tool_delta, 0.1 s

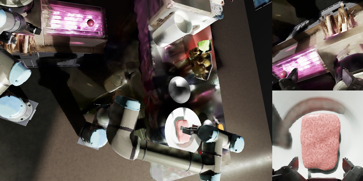R 707 800 -22, -2 98 21, -100 0 -9, 88. L -162 857 454, 16 87 46, -94 0 33, 87. Camera 1276, 41 89 19, 91 -42 0

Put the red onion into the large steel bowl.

R497500495500500500500 L500500500500500500501
